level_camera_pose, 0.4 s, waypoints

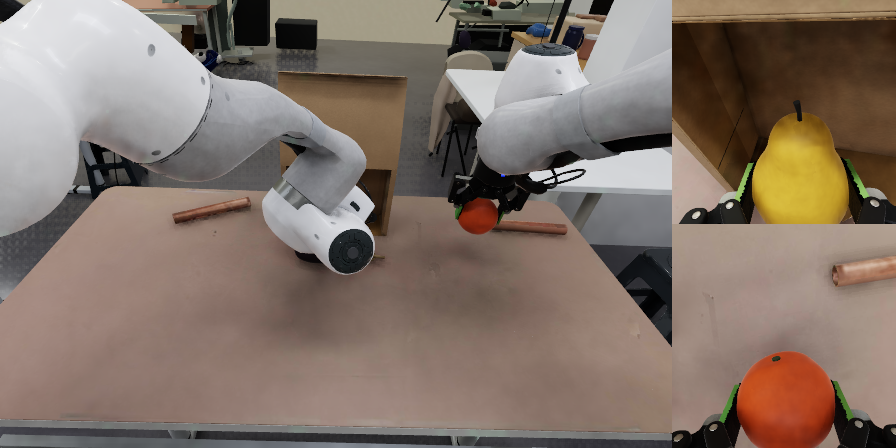R 312 455 613, 3 98 17, 98 0 -18, 76. L -26 507 683, -19 44 88, 98 0 21, 75. Camera 559, 2 62 78, 100 -4 0
R578614403503598517598500482076 L494627421481544588598500521075

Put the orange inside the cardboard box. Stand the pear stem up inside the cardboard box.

R578614403503598517598500482036 L493630425481544588598500521034
